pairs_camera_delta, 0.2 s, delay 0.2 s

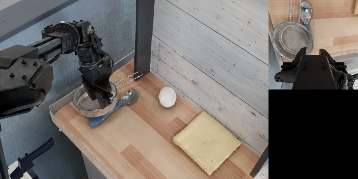R -70 17 703, 14 73 67, 64 45 -62, 27. Camera 645, 0 -61 -79

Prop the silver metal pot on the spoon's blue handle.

position x=+6 y=-31 z=-52 rotation rx=+10.6 ry=-6.1 rz=+3.8 grip=+1
